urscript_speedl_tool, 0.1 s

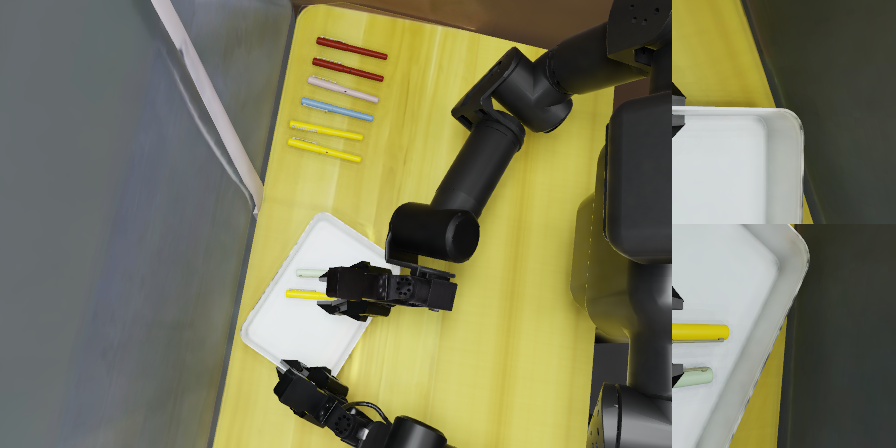R -11 1120 92, -68 73 5, 7 0 100, 33. L -81 1157 -39, -57 71 42, 56 -3 83, 5. Camera 1194, 0 98 18, 100 0 0

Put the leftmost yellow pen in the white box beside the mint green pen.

speedl(in_tool([0.038, -0.008, -0.117, 0.06, 0.14, -0.04]), a=5) # right
rq_move(154) # right
speedl(in_tool([0.000, 0.000, 0.000, 0.00, 0.00, 0.00]), a=5) # left
rq_move(255) # left
